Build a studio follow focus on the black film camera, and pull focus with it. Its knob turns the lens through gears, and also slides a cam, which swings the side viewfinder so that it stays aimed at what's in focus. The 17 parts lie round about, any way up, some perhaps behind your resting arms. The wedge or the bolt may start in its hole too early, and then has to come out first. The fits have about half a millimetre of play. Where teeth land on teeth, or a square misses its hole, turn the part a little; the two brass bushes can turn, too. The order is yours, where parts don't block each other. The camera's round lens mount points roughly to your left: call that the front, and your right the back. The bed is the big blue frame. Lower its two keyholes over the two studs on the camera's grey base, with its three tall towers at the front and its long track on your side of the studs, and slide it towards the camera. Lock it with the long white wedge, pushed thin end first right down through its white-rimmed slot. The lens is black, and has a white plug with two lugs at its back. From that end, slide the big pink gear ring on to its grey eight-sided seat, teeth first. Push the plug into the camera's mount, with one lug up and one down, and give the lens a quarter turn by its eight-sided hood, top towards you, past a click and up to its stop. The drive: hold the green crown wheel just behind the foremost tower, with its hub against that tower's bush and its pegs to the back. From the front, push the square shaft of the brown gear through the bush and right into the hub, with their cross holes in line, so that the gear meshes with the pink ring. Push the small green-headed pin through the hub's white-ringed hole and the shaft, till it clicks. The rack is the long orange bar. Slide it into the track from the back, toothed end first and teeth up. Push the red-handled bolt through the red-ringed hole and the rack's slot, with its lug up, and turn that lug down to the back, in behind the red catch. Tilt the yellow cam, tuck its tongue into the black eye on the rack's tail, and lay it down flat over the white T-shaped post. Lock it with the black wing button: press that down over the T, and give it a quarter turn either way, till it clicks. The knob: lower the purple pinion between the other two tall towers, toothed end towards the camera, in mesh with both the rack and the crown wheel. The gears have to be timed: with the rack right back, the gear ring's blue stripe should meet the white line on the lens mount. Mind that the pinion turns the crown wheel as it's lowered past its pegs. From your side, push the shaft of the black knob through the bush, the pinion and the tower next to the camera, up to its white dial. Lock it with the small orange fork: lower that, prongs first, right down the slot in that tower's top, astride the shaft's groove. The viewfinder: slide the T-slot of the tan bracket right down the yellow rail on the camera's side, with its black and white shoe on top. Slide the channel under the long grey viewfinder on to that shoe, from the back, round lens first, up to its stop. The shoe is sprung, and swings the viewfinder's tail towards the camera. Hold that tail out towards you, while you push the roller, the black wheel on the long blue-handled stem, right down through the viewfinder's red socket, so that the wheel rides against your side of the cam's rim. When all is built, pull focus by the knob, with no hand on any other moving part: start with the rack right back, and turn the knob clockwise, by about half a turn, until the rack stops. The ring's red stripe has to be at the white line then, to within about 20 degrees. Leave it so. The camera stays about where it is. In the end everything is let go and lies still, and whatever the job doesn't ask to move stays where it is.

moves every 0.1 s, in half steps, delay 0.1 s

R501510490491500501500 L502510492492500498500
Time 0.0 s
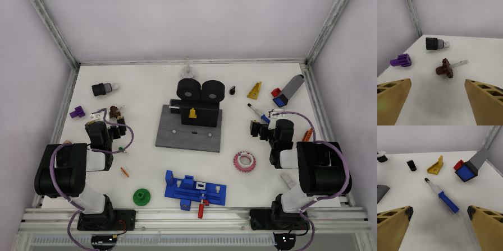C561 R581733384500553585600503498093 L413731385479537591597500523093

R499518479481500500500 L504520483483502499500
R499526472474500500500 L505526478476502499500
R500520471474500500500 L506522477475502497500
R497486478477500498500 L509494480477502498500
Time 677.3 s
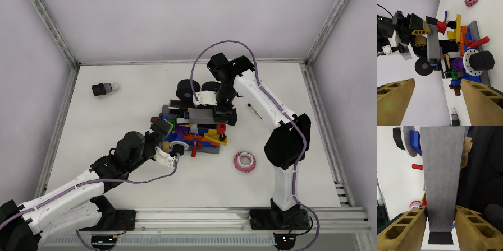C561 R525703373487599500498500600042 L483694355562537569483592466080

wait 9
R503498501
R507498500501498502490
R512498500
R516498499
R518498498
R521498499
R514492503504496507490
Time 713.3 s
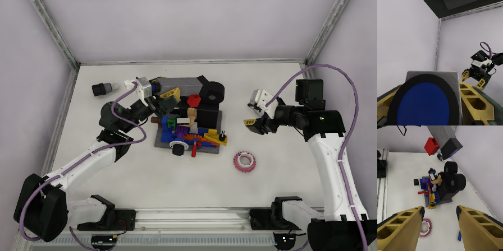C561 R547672356433559546541478588054 L494652370578468554551482416042

R588560514472554501500 L510496512491500482490
R590564510471554502500 L509494506496500486490
R591564508469554504500 L507490503499498491490
R589566504469554504500 L507494503500498493490
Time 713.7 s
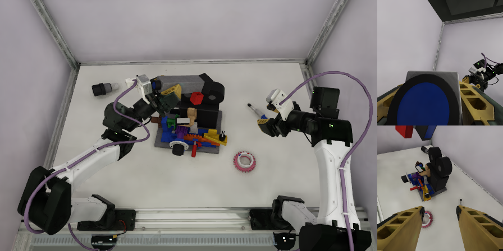C561 R561676358445562556564487576054 L495652372576465555549475416042

R576560496469546504500 L507496503498500494490
R563556490472538504500 L507498503498500494490
R523520485484514501507 L507498503
R491490479494494499507 L504498502
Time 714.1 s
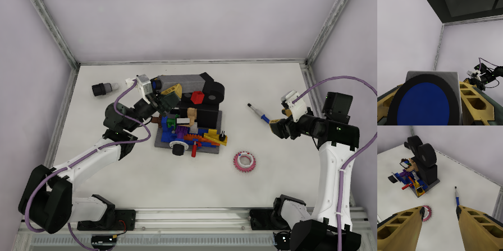C561 R572681357456566561578495562056 L495652372575464555548474416042

R479478483501488497500 L501496502
R473450491514482489507 L498496501
R466438496522478483507
R471452500518480484500
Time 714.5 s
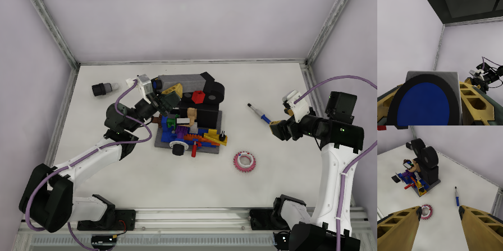C561 R570675355455565561576491565065 L496652372575463555548473417042

R474468515519484474507
R472488527518486465507
R461494539522484457500
R461488554532488453500
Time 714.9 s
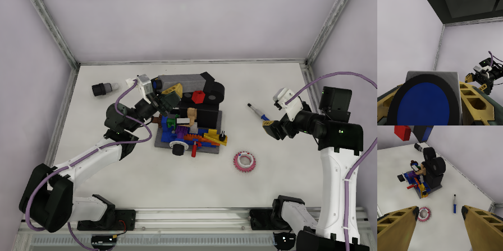C561 R562669354453564561565478573073 L496652372575463555548473417042

R457478562540490455500
R452470565544494457500
R448462563548498464500
R444456560549500468500
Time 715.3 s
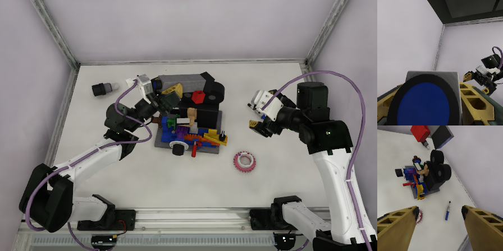C561 R551666356456563563548457576073 L496652372575463555548473417042

R457458559544506476500
R454456551543508482500
R447450544543508486500
R437448536543506489500
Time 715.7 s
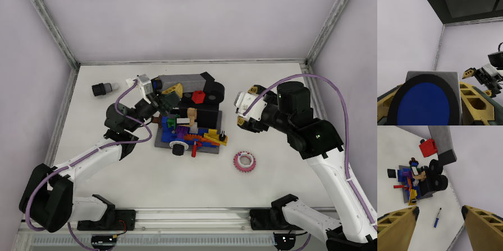C561 R541661358457556571536439570073 L496652372575463555548473417042

R440448529542506494500
R443446525539508498500
R444444520539508501500
R440446515535508503500
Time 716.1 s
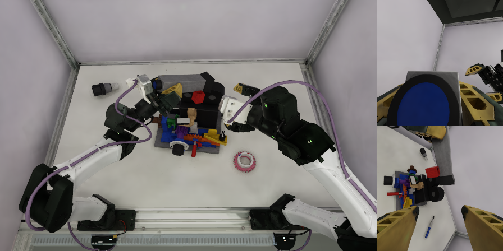C561 R530655356453546576530428562073 L496652372575463555548473417042

R435444514537504509500
R431440511538500514500
R427436509540494517500
R424442509537494517500
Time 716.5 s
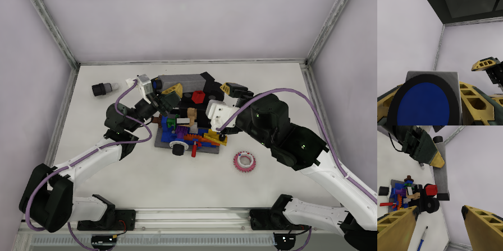C561 R519647352447533578528420553073 L496652372575463555548473417042

R442462514529498512500
R447486532527502509500
R454502547526506507500
R452510550528506506500
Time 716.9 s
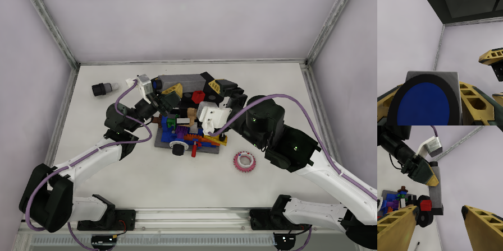C561 R511642352440521577528415545073 L496652372575463555548473417042

R458506546523506506500
R472504537519506507500
R480502532513508506500
R484510527509508503500
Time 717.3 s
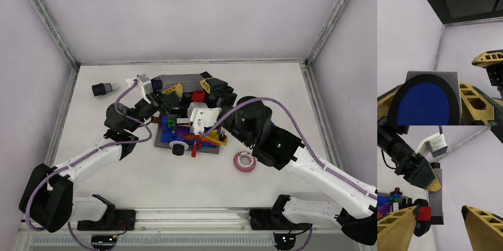C561 R507644355439515578527412539073 L496652372575463555548473417042

R485520529506508501500
R485528529503508501500
R485530529503508501500
R485530529503508501500
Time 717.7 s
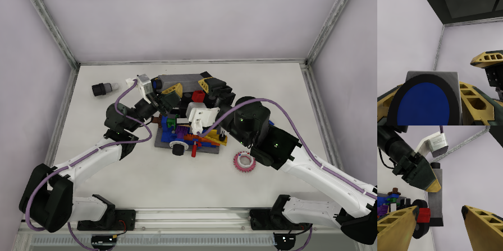C561 R506645356439515578527411537073 L496652372575463555548473417042

R488524525503508501500
R489516524504508502500
R491512523504508502500
R491512523502508503500
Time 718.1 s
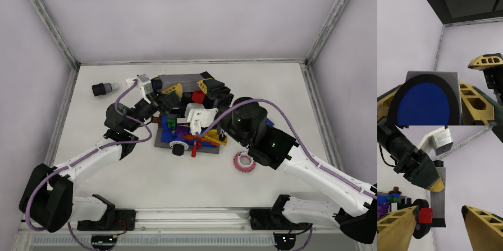C561 R505647357440515578526411538073 L496652372575463555548473417042

R491514523502508503500
R491512523502508503500
R493512519502508503500
R499500513503506505500
R503490508503506505500
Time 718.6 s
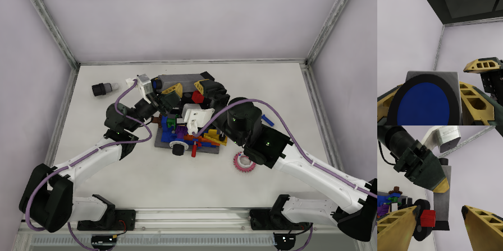C561 R503650358440516578525411538073 L496652372575463555548473417042

R503486505503504505500
R502492503
hold
hold
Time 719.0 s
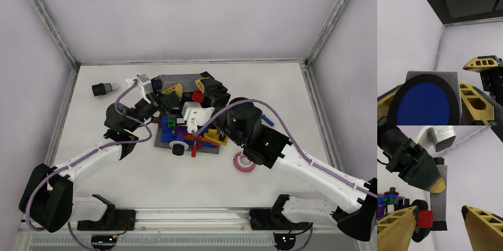C561 R504648359441513580528411535073 L496652372575463555548473417042

hold
hold
R493502504
R489504509500496500500
R484504520
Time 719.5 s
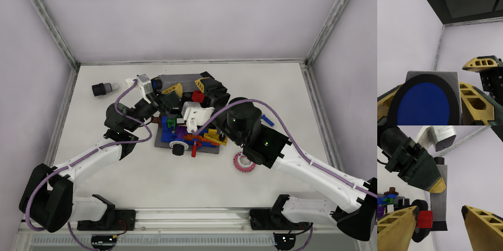C561 R503649360442514580528411536073 L496652372575463555548473417042

R482502528500498500500
R483494518
R477486512502494503500
R479472509506492506500
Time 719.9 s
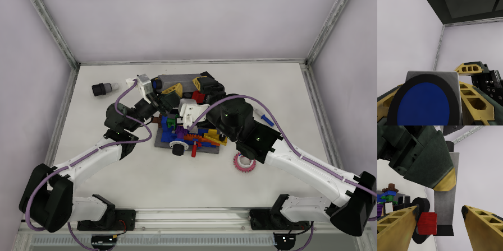C561 R502654365445518581526411537073 L496652372575463555548473417042

R478468510507492507500
R483470506506492506500
R482472505506492506500
R482472505505492504500
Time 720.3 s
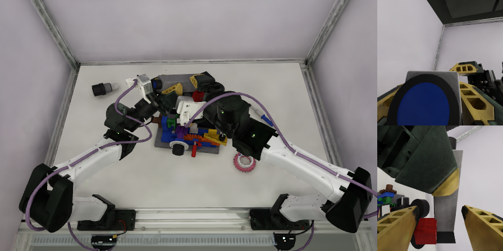C561 R500654367445518581526411537073 L496652372575463555548473417042

R480472506505492504500
R482474502505492504500
R486476500505492504500
R486476500505494504500
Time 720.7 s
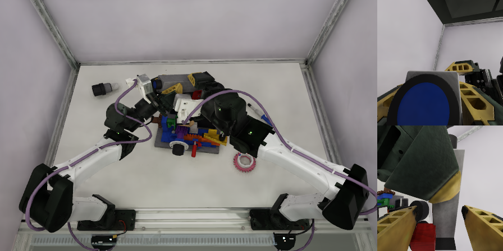C561 R499654369445518581526411537073 L496652372575463555548473417042

R487474499505494504500
R489474498505494504500
R491472497505494504500
R492472495505494504500
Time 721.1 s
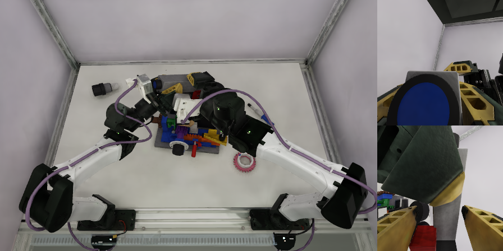C561 R498655370445518581526411537073 L496652372575463555548473417042

R492472495505494504500
R491474494505494504500
R492478495504494502460
R493488497503494501460
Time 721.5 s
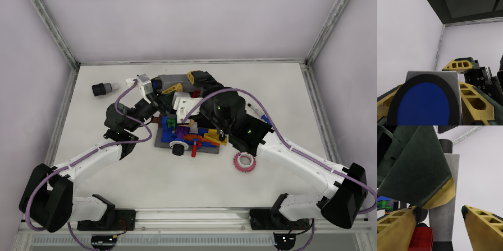C561 R498652370444516581527411536064 L496652372575463555548473417042

R496496498502496499460
R497496499500498500461
R499496498500498500461
R499496498500498500461
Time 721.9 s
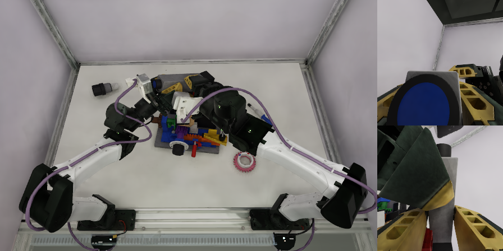C561 R497652369442516580527411537040 L495651373574463555548473417042

hold
hold
L502504499
L502504499
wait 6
L502504499
hold
L502504499
L502504499498500501514
L502504499498500501514
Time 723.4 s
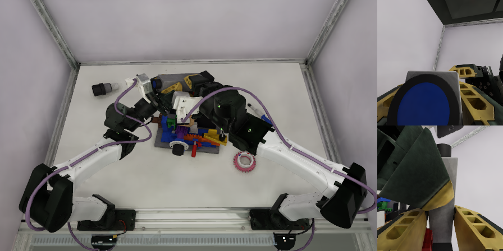C561 R497651369442516580527411537040 L495651373574463556548472417042

L502504499498500501513
R504504502
R505508504
R505506504
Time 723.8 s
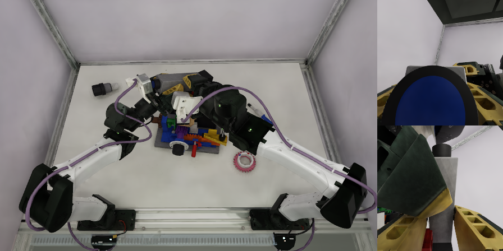C561 R496650369440515579526411537040 L496651373575463555548472417054

R505506504 L497502495500500500500
R505508504 L491502489502502499500
R505506504 L479508478
R504506502 L468510469
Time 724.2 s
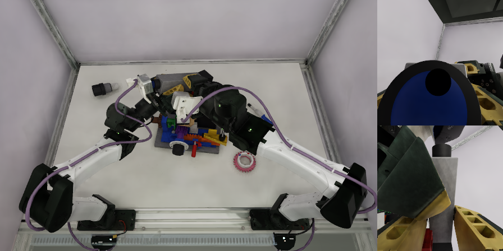C561 R497650369440515579526411537040 L496653372575464555548472417054

R504506502 L457506463
R503506501 L454500470505502497500
R503506501 L457498478505500497500
R503506501 L465494480504500495500
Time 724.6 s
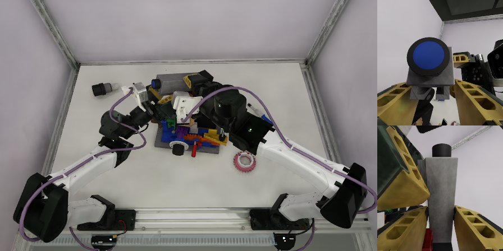C561 R497651369441515579526411537040 L492656368577466555548473416054

R501506502 L471492481504500495500
R500504500 L471492485503500493500
L471494488503498493500
L470496491503496493500
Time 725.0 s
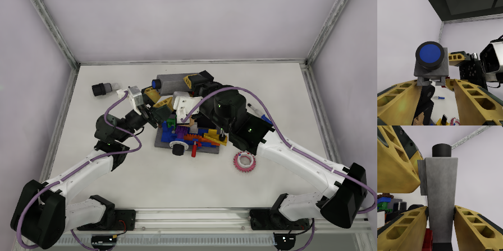C561 R497651369441516579526411537040 L489658366577466554548473416054

L471492488505496492500
L473486491505496492500
L477484491506498494500
L481482493506498494500
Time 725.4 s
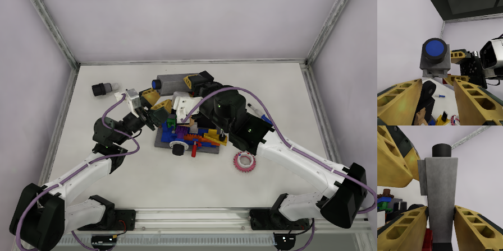C561 R497651369441516579526411537040 L487659365576467556549472417054

L482484495506498494500
L485486495505498492500
L485486495505498492500
L487486494504498495500
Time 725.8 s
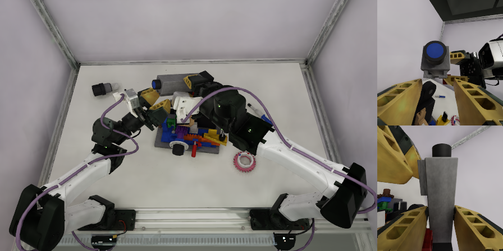C561 R497651369441516579526411537040 L486659365576466556548473417054

L491486497504498495500
L493490497
hold
L499504503
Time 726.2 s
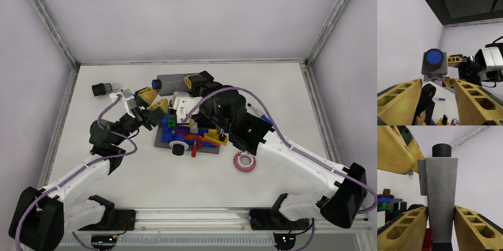C561 R497651369441516579526411537040 L485656364575463555548473417054

L501504504
L501504504
L502504503
L502504503
L501504502
L501504502
L501504502
L501504502
R506494501503502501490 L503520508490500507500
R510490501504504502490 L505538511482500512500
R516486502505506504490 L508552516473500517500
R520484501506506506490 L508560516470498520500
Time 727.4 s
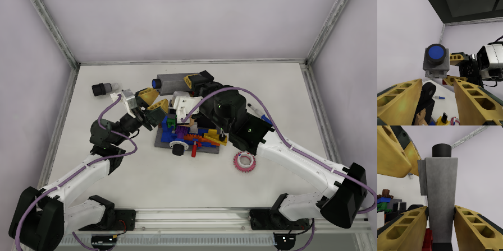C561 R497651369442515580527411537040 L485659365575467556549471418054

R540464500509512511490 L504554509469498525512
R561446498514518515490 L502544503470498527512
R564446499513518516490 L500528500476498525507
R570440497520520516490 L500516500479498523509
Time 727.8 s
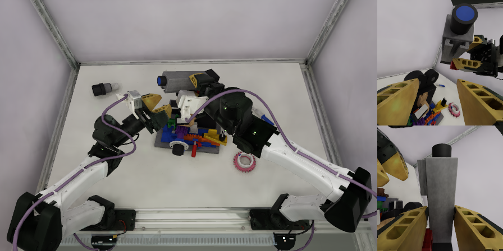C561 R502647369445510583532411532040 L485669365577485561553462424066

R573444498521522515490 L499516498478498524508
R573450498525522512490 L499516498478498524500
R563490505523524502490 L499514496479498526506
R550530511521524491490 L498516494477498527506
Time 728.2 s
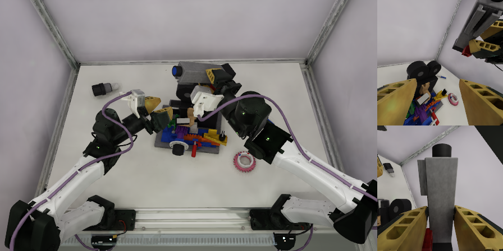C561 R513640368453497588543412519040 L484674365578501563557457430075

R535552513516522485490 L498514494479498526500
R531566515513522480490 L496512493480498525500
R534560511514522481490 L497512492480498525500
R537560509516522480490 L498512494480498525500
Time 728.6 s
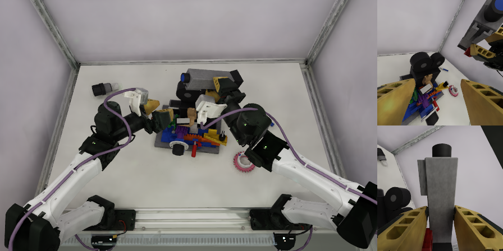C561 R518651369462495592538408511040 L483678364576517562562455436080

R530536506515516486490 L501508494486500519500
R534532502515516486490 L502514496484500520500
R537534498515518486490 L504520495481500522500
R543556496512520482490 L504516495480502525500
